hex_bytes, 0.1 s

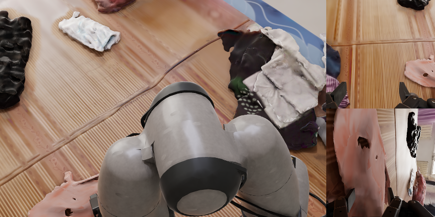R -198 1046 340, -38 47 80, -20 -88 43, 60. L -470 713 120, -28 89 37, 80 0 60, 89. Camera 1059, 0 84 55, 100 0 0

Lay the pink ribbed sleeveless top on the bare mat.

8007FC7FC800800800323800800800800800800005
